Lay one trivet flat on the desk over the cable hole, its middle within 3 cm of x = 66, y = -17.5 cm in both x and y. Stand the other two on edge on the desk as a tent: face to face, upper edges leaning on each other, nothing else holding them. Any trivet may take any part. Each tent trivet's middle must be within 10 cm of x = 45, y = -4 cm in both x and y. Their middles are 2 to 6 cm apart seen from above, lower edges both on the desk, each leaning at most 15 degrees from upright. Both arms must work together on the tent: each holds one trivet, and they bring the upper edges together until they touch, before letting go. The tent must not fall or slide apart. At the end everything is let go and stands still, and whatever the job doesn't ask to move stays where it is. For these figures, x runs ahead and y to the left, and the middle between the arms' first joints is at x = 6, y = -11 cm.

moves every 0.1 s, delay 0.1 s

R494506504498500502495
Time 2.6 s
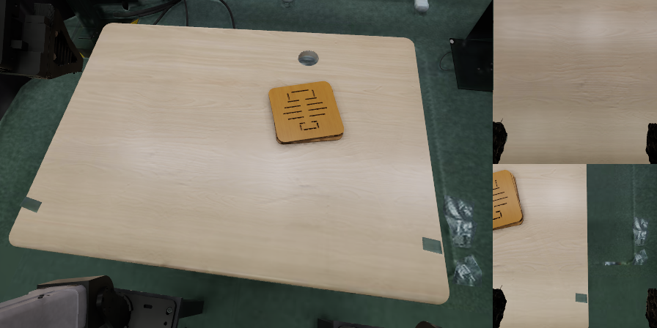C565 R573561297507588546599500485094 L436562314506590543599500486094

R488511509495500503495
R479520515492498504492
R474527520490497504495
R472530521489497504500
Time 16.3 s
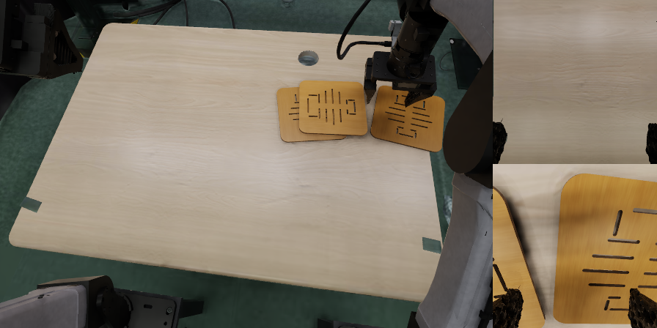C565 R564628343505600496598494480071 L436562314506590543599500486094

R469489506504488507500
R472491506504490506500
R474492507504491506500
R478495507504492506500
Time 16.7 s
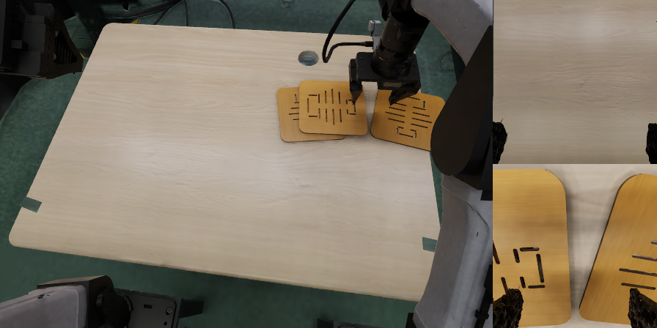C565 R557628343503600497599497489071 L436562314506590543599500486094

R482498507504493506500
R484500507505494506500
R485503506504494506500
R484504505504494506500
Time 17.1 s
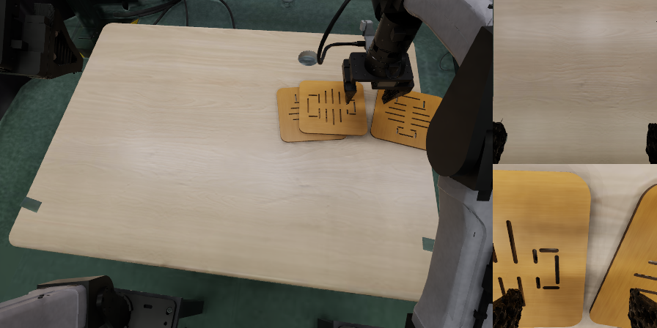C565 R555629344502600498600498493071 L436562314506590543599500486094

R483503506504494506500
R485501505504495505500
R486499505503496505500
R488497504503497505500
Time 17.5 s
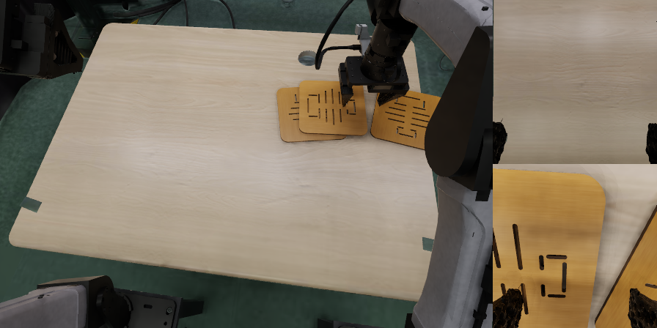C565 R553630344500600499600499496071 L436562314506590543599500486094

R489497504503497505500
R489497504503497505500
R489497504503497504500
R491497503502498504500
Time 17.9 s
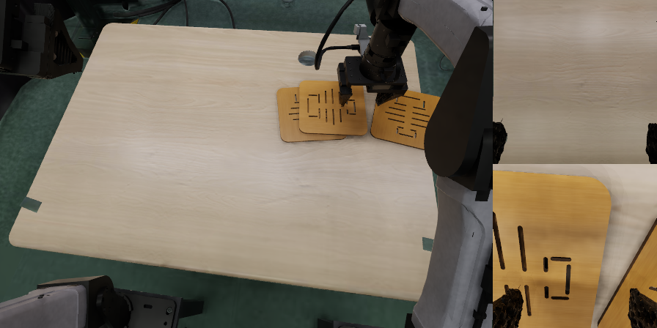C565 R552631345499600499600501497071 L436562314506590543599500486094

R493496502502498503500
R496496501
R499496501
R500495501
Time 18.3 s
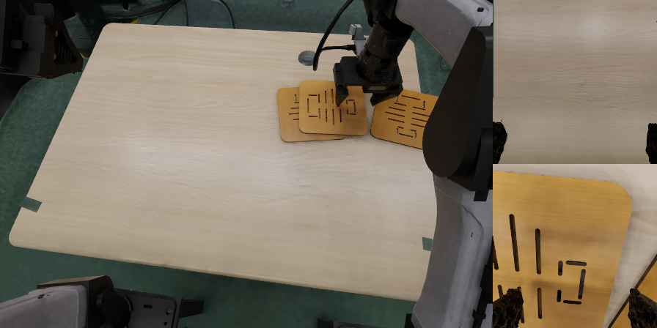C565 R550631345496600500600504499071 L436562314506590543599500486094

R501494501
R501494501
R501494501
R501495501
R501496501
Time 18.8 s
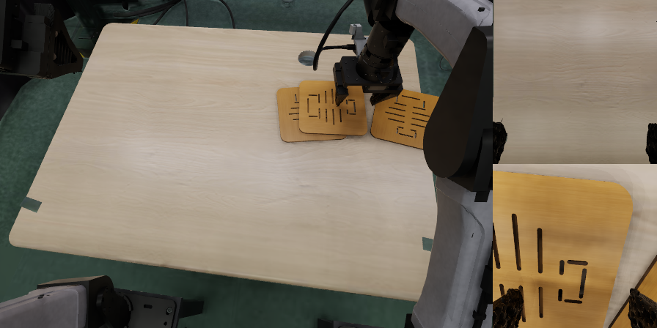C565 R550631345496600501600504499071 L436562314506590543599500486094

R501498500
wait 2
R500504500
R499507501499500499500
R498509501
R498511501
R499514501
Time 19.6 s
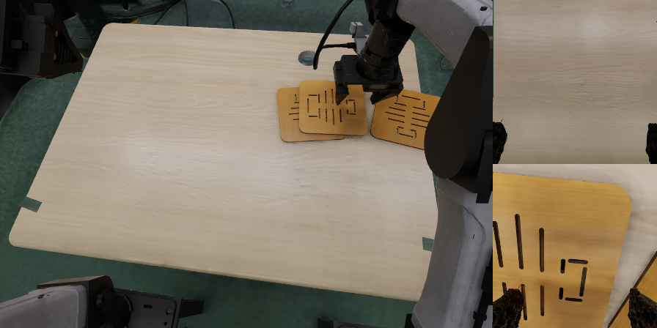C565 R550630346496600501600504499071 L436562314506590543599500486094

R500515500
R500516499
R500516499
R500515499
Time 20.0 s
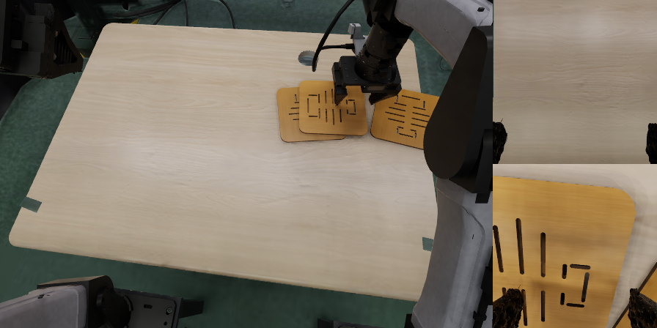C565 R550631346496600502600504500071 L436562314506590543599500486094

R500514499
R500513498
R500513498
R500513498
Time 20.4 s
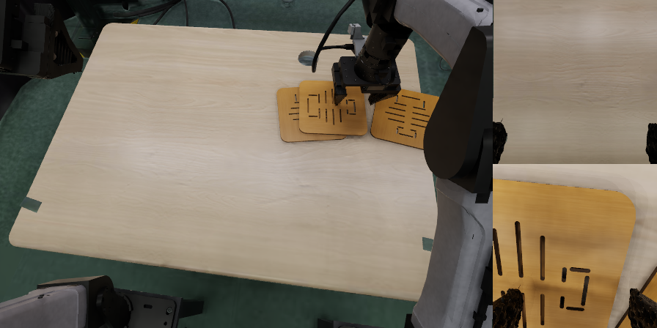C565 R550632346496600503600504500071 L436562314506590543599500486094

R500513498
R500512498
R500512497
R501512497
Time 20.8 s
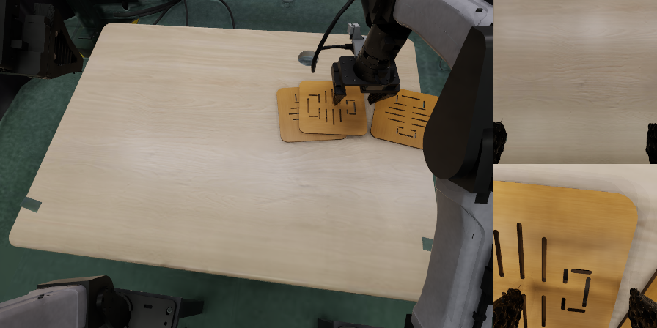C565 R549632346496600503600504500071 L436562314506590543599500486094

R501510497
R501507498
R501502500
hold
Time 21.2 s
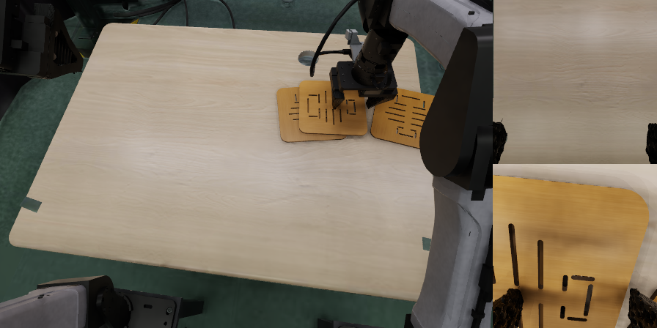C565 R549634346496600501600504500071 L436562314506590543599500486094

R500501500
R499502500
R498503500
R497503500
R494503501
R490504501500499499500
R484504502500497499500
R479503503500495499500
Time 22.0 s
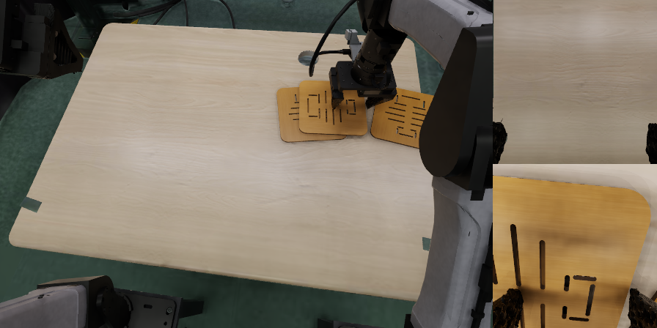C565 R549634346496600501600504499071 L436562314506590543599500486094

R475504503500494500500
R473506503499493500500
R473505501499493500500
R472504500499493500500
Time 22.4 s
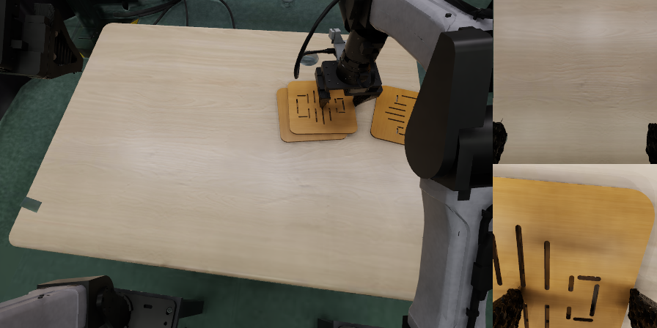C565 R542634347496600502600504505071 L436562314506590543599500486094

R471506498498492500500
R471507498498492500500
R471507497497492500500
R472509495497492500500
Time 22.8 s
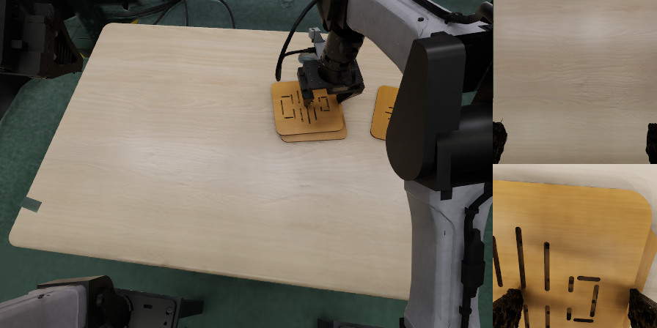C565 R533634349496600503599503513071 L436562314506590543599500486094

R471507493497492500500
R471507491496491500500
R470509491496491500500
R471509490496491500500
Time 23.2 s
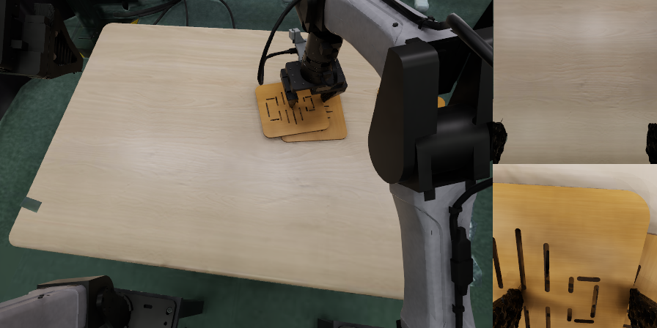C565 R525634349496600504598503519071 L436562314506590543599500486094

R472511488497491499500
R472510488497491499500
R471510488498490499500
R471510488498490499500
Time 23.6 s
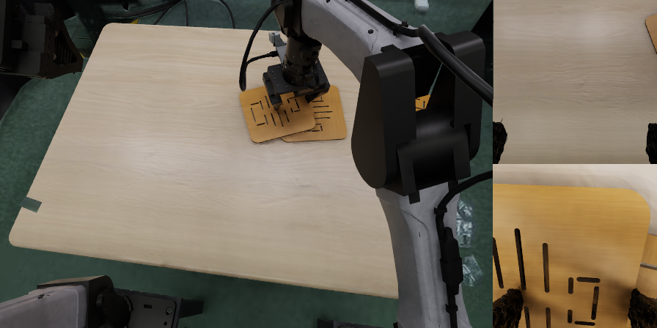C565 R516634348496600505596503526071 L436562314506590543599500486094

R472509489499490499500
R473509490499490498500
R474509490500490499500
R473508490500490499500
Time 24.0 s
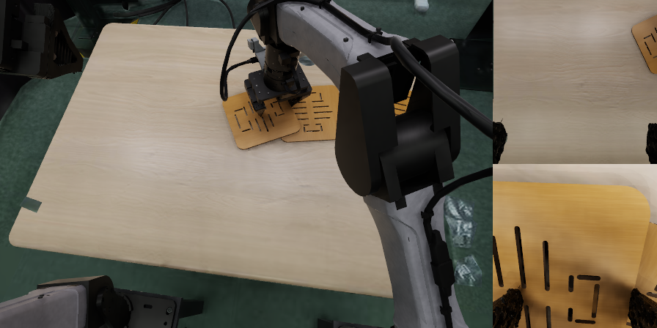C565 R507635346496600505594503533072 L436562314506590543599500486094

R474509489499490501500
R473508489498490502500
R473506488498489503500
R471506487498489503500
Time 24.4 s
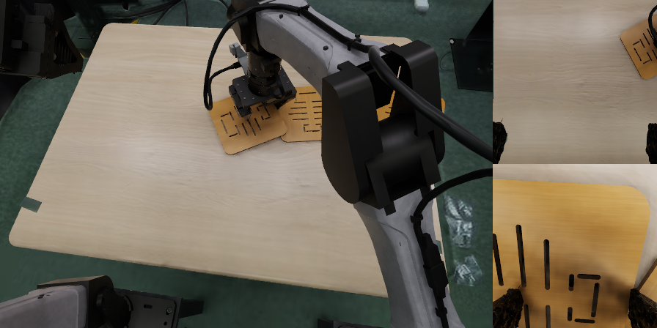C565 R500635344495600506592502540071 L436562314506590543599500486094

R468507485498489503500
R466506484499489503500
R466506484499489503500
R468508484499489503500
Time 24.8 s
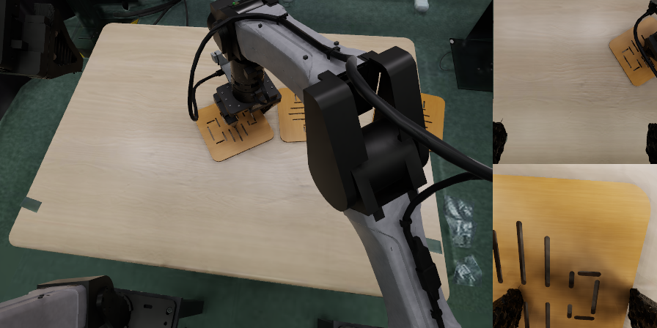C565 R492635341494600506588502547071 L436562314506590543599500486094

R470509485499490503500
R474510486499491503500
R477509486498492502500
R484508488498493502500
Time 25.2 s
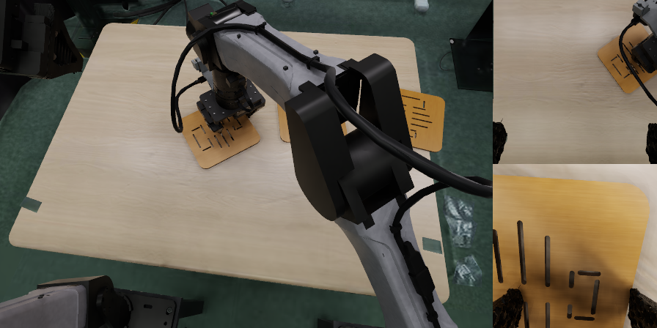C565 R484635338492599507585503553071 L436562314506590543599500486094

R486507488497493501500
R486507488497494501500
R485506487497493501500
R484506487498493501500
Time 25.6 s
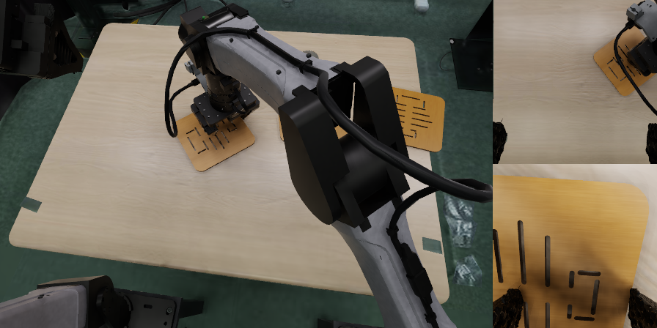C565 R482635337492599508584503555071 L436562314506590543599500486094

R485506487498493501500
R486506489498494501500
R489506490498494501500
R492506492497495501500
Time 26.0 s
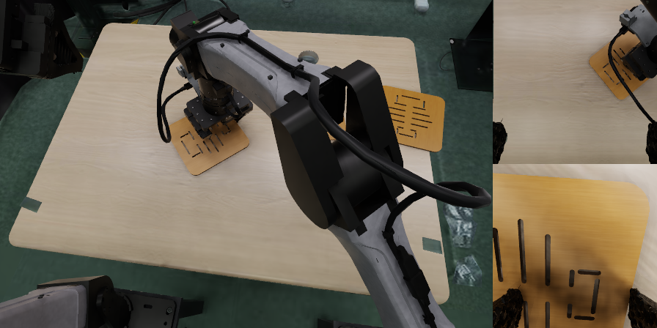C565 R479635335491599508582503557071 L436562314506590543599500486094

R493506493497495501500
R494506493497496501500
R500500500500500500500
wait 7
R500499500500500500516
R500497500500500500516
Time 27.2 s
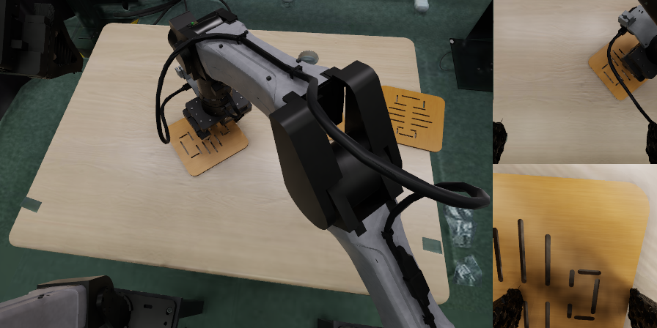C565 R478635335491599508582503558075 L436562314506590543599500486094

R500492500500500500509
R500486500
R500476499 L501501500499496498500
R500467500 L502502500498493496500
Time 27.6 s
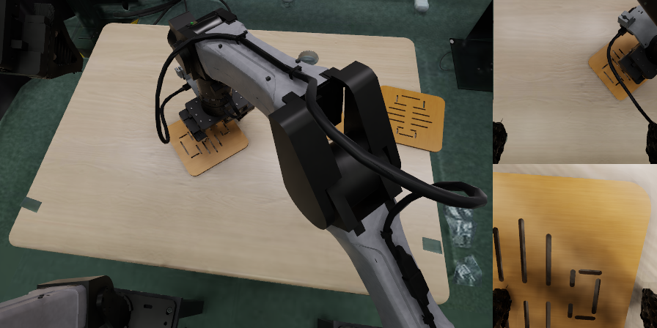C565 R478635335492599507582503558087 L436562314506590543599500486094

R508461498500503500495 L508512499495487493492
R517462496499507499495 L514521498491482490492
R533469490497510498490 L522532497488483491489
R542467490499513499493 L524538498486485492493
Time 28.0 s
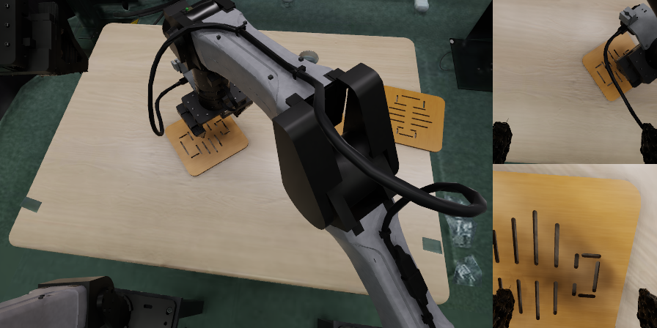C565 R479630333493600505582503557081 L439565313508591540600493497086

R551463490500516500500 L524539500487486493500
R537460501504513502500 L514528502491488496500
R532462505507513503494 L515528502493489498495
R533469502507513503494 L518530502494491499495
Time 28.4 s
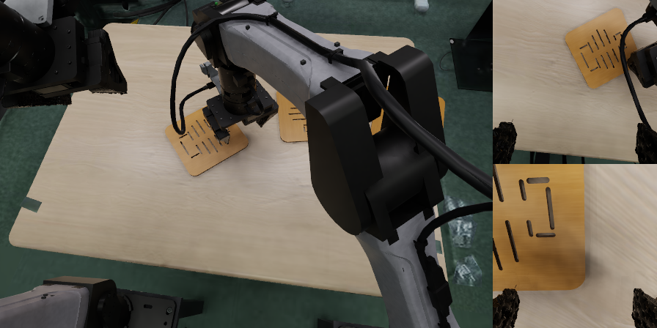C565 R492628328497600499588503547075 L446575312511595528599486508080

R542475496505515502500 L524538501493491499500
R533473503507513502500 L517530502495492499500
R534473507508514503494 L516530504496492500494
R535476505508514502494 L518532504496492500494
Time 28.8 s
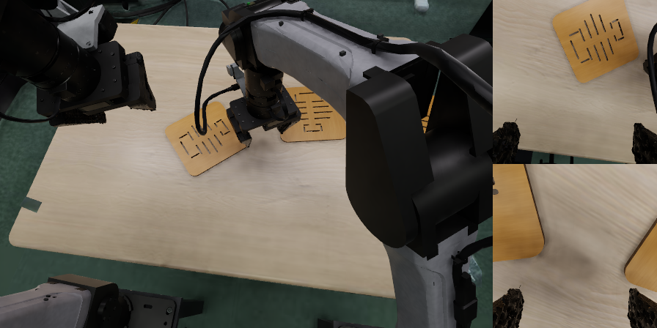C565 R502628324498600497593503538069 L453584311512597522598485514075

R542480499507515501500 L523540502494492500500
R534478503508513502500 L517532502495493501500
R534481505508514501500 L516532503495492502495
R534484504508515501500 L518533503496492502495
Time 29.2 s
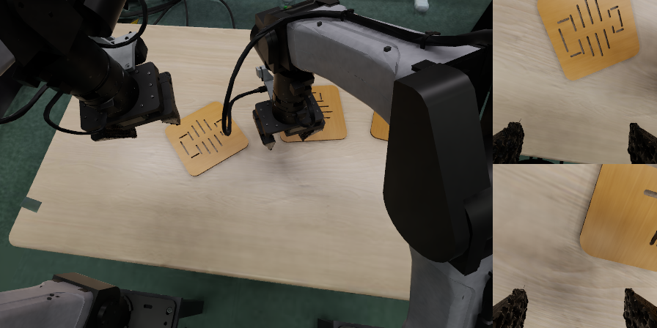C565 R513628321499600496596502527065 L460594311512598516597484519070

R541489500507517500500 L521541500494491502500
R534487503507514500500 L515533500495492502500
R525487507508512500500 L515533501495490503500
R516489509508510500500 L516534502496489504500
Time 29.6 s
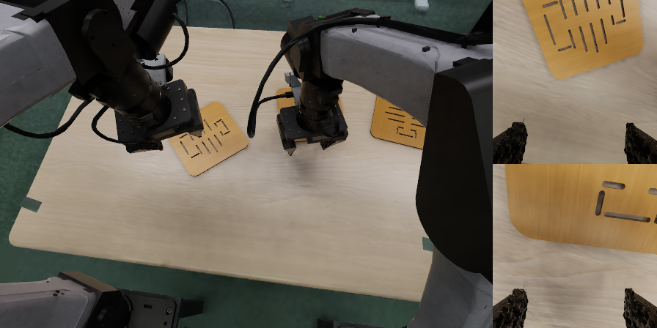C565 R523631319499600494599502514065 L467603310512599511596486525067

R516491507507510499500 L518540499494489504500
R515489507507509499500 L513535498494490504500
R513486508508507500500 L509529499496488505500
R510484508508506500500 L507525499497488505500
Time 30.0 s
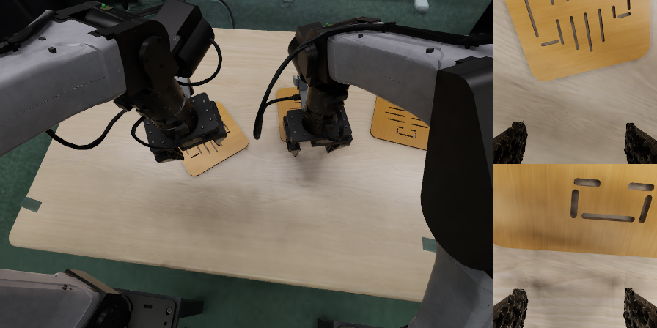C565 R525634318500600494600501509065 L473613310509599506594489534067

R508481508507505500500 L505525497496488505500
R507479509508504500500 L502524496495489505500
R507479509507504500500 L500521496496491506500
R507479509507504500500 L499518495496493506500
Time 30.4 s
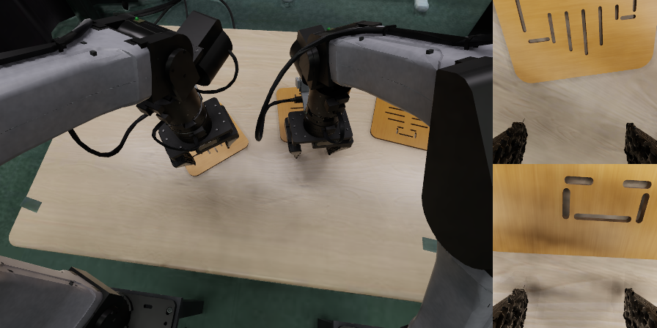C565 R526635318500600495600501508065 L476618311508600504590491543067

R506481508507503500500 L498516495497494506500
R504486505505502500500 L497516495496493506500
R502493502 L496516495496491506500
L496516494496491506500
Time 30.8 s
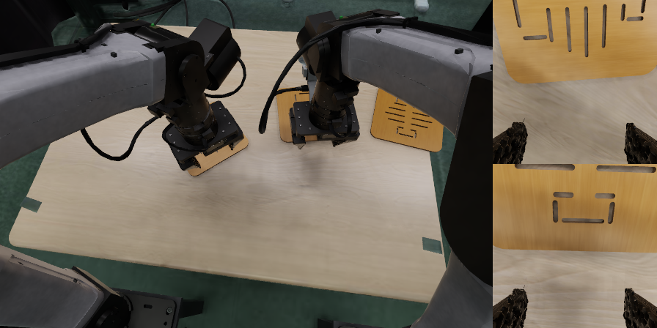C565 R527629320499600501600501505065 L478621311506600503587493549067

R501503499 L496512495497493505500
R500503499 L495509495497496505500
R500502499 L494508494498498505500
R500502500 L494508494498499505500
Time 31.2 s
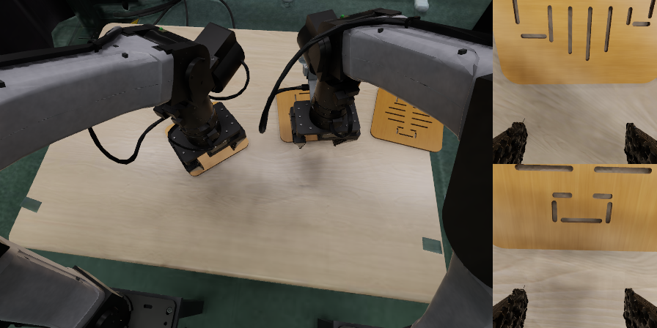C565 R528629320499600502600500505065 L478623311506600502584494554067

L494507494498499505500
L494507494498499505500
L494507494497499505500
L495506494497500504500
